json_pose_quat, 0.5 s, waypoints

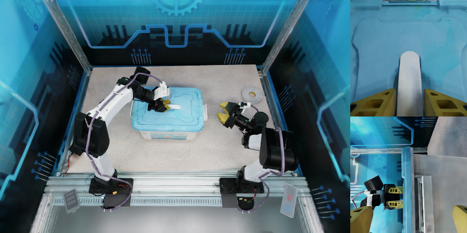R 320 -215 171, 59 81 -1, 0 -1 -100, 75. L 329 39 201, -3 -78 -62, -100 2 1, 24. Camera -165 2 959, 50 0 -87, 0 -100 0
{"right": {"position": [0.320, -0.215, 0.171], "rotation": [0.668, -0.675, 0.221, -0.220], "gripper": 0.075}, "left": {"position": [0.329, 0.039, 0.201], "rotation": [0.315, 0.633, -0.641, 0.299], "gripper": 0.024}}

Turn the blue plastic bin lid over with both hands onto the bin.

{"right": {"position": [0.323, -0.213, 0.172], "rotation": [0.668, -0.672, 0.221, -0.230]}, "left": {"position": [0.330, 0.039, 0.202], "rotation": [0.314, 0.628, -0.645, 0.302], "gripper": 0.040}}
